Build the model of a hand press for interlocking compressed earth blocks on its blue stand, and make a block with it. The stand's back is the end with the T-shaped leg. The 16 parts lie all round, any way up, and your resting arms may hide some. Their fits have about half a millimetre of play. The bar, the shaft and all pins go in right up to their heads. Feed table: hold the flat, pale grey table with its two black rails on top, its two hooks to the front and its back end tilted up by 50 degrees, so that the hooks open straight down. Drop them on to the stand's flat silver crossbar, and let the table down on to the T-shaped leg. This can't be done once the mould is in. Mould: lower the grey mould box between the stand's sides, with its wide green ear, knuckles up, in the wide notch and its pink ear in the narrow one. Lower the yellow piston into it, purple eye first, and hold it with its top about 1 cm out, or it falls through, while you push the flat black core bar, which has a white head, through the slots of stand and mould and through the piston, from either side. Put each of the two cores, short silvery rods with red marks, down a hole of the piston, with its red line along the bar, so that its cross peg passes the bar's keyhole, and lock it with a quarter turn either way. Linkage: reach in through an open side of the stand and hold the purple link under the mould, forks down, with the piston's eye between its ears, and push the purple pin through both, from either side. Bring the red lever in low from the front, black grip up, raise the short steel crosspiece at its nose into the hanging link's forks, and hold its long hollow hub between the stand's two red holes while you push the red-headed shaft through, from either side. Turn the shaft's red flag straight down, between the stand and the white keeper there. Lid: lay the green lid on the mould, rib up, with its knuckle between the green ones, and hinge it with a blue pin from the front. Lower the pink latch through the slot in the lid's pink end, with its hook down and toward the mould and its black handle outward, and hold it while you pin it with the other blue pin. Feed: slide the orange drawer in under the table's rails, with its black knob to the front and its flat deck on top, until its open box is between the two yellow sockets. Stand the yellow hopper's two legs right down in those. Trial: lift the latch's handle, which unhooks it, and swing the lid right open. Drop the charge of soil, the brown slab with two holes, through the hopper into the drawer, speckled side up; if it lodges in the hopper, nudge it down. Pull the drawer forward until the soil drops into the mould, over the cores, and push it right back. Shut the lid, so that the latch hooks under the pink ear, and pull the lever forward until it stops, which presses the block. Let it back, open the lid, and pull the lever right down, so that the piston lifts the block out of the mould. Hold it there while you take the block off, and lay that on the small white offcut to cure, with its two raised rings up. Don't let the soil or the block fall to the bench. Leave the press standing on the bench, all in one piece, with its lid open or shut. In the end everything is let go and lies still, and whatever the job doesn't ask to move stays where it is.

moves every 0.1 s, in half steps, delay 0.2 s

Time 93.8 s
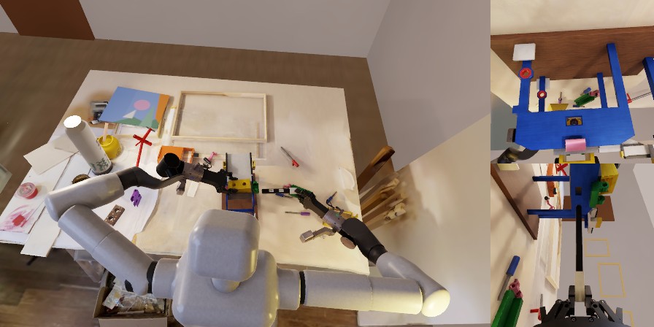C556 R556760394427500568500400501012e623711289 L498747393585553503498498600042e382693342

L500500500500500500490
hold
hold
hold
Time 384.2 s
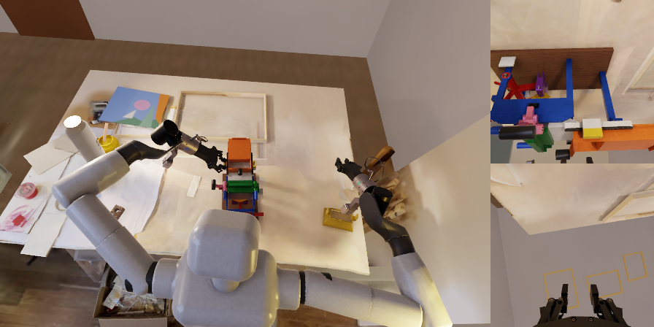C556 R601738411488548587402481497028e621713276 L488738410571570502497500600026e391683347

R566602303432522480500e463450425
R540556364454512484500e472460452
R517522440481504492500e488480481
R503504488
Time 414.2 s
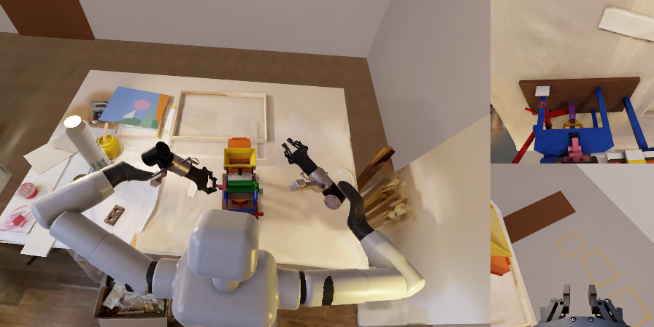C556 R543715420434472569547412509024e621728303 L478747393564577503496500600039e380688335

L518472502
L516468501
L512468501
L514454505
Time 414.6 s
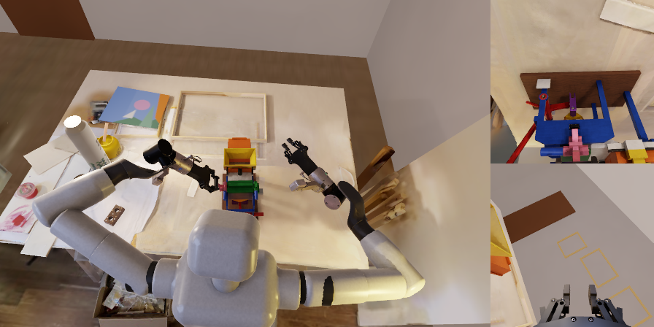C556 R543715420434472569547412509024e621728303 L481743392564577502496500600039e381687336

L518440504
L531430505
L539428507
L549432506
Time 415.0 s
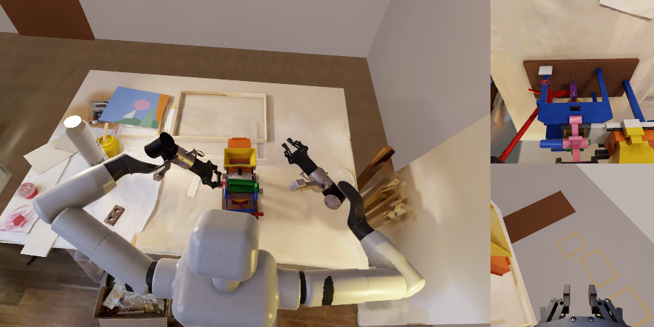C556 R543715420434472569547412509024e621728303 L484734392564577502496501600039e384683337

L555436505
L563444504
L567450506
L553466505
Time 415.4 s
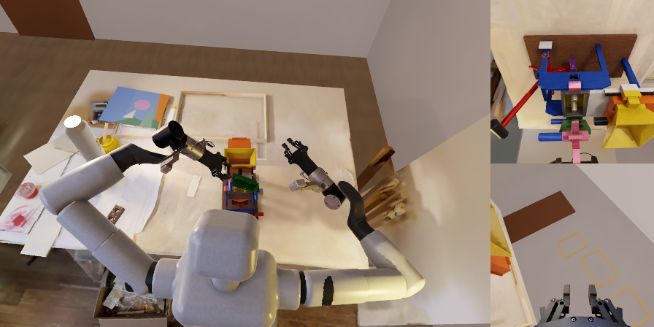C556 R543715420434472569547412509024e621728303 L492723392564577502496501600039e390677340

L539478505
L530486503
L530488503
L530488503
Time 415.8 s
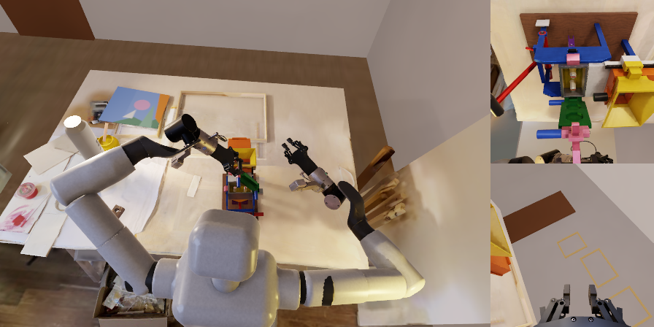C556 R543715420434472569547412509024e621728303 L503716393564577503496500600039e398671343

L522490502
L522492502
L526494504
L532494503
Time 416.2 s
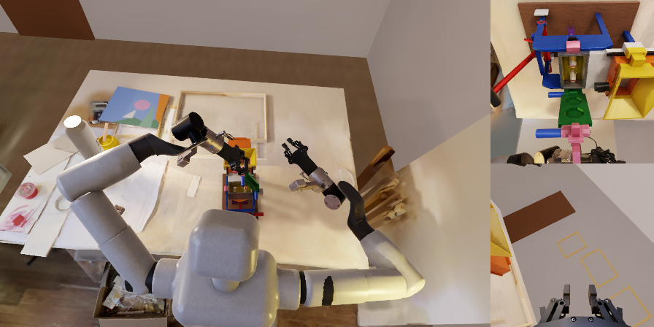C556 R543715420434472569547412509024e621728303 L508714393564577503496500600039e402670345

L532494503
L532494501
L524494502
L524498502
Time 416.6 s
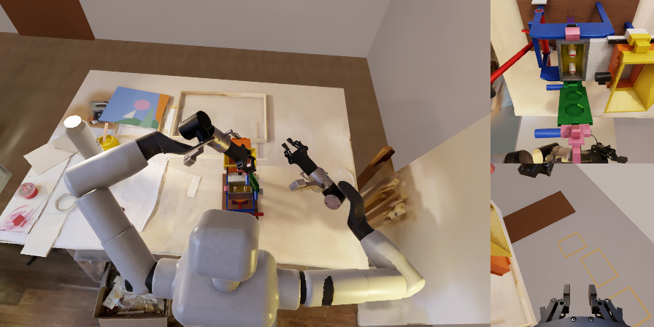C556 R543715420434472569547412509024e621728303 L514713393564577503496500600039e406668347

L528500503
L532500501
L532500501
L532500501
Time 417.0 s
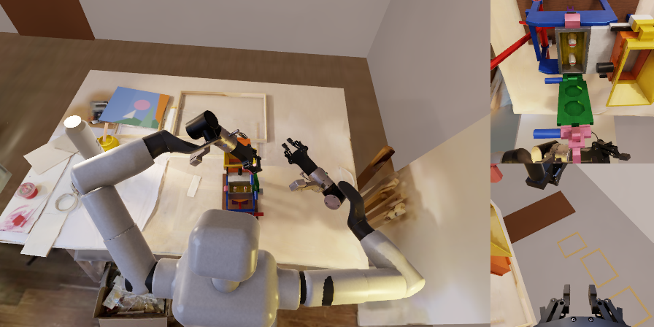C556 R543715420434472569547412509024e621728303 L519713394564577503496500600039e410668349

L524500502
L524502502
L528506503
L532508501
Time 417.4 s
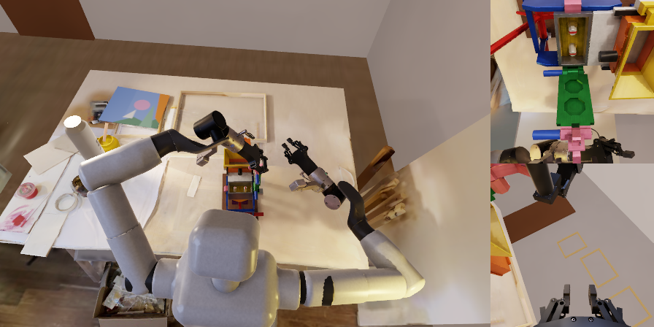C556 R543715420434472569547412509024e621728303 L524713394564577503496499600039e415667351

L530506501
L522504500
L518506502
L520506502
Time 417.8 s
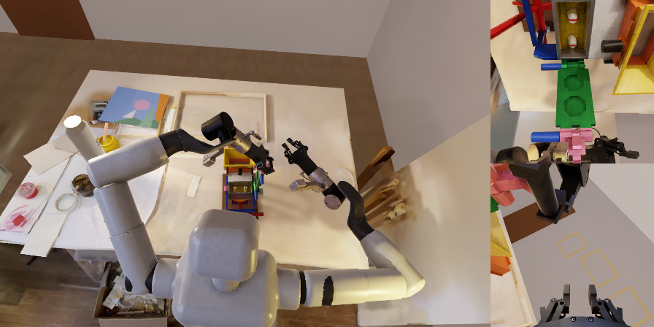C556 R543715420434472569547412509024e621728303 L529714394564577503496500600039e418667352

L522508502
L516504501
L512504501
L514504501
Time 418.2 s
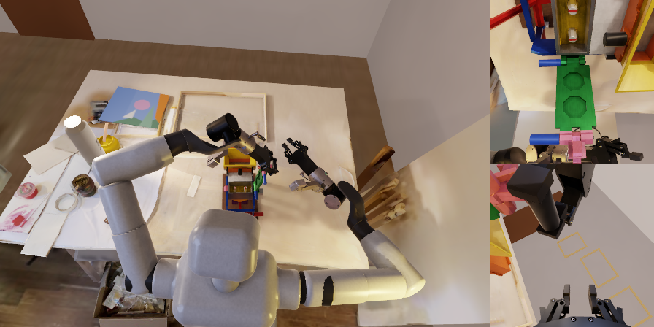C556 R543715420434472569547412509024e621728303 L532716394564577503496500600039e421667354

L516506501
L514506501
L512504501
L512504501
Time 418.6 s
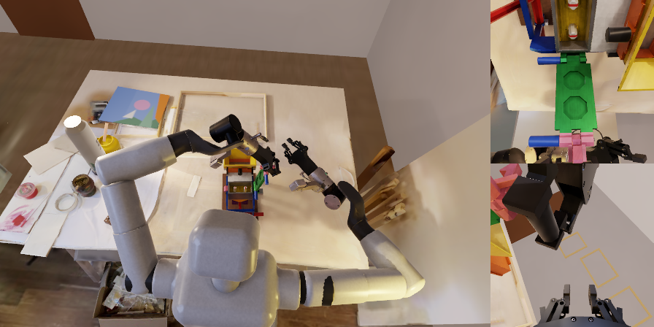C556 R543715420434472569547412509024e621728303 L535717394564577503496500600039e423668355

L510504501
L510506501
L510504501
L510504501
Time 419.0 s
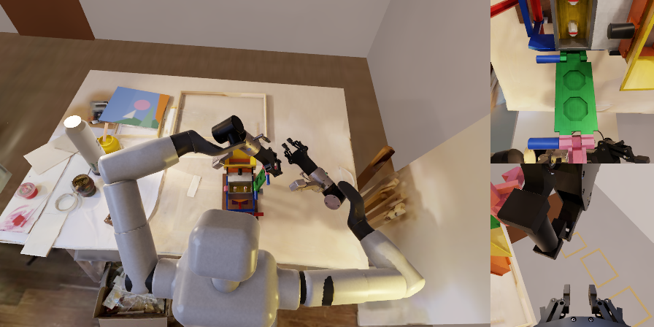C556 R543715420434472569547412509024e621728303 L536718394564577503496500600039e424668355

L508504501
L508504501
L508504499
L508502499
